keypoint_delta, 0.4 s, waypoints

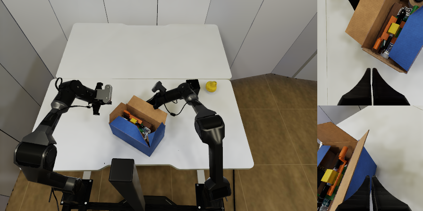R -35 859 566, -84 54 1, 25 38 89, 0. L -212 759 502, 42 86 30, -4 34 -94, 0. Camera 997, 2 84 54, 100 -3 0

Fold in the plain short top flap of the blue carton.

R501499502498498500498498500 L497549506501500496500497504
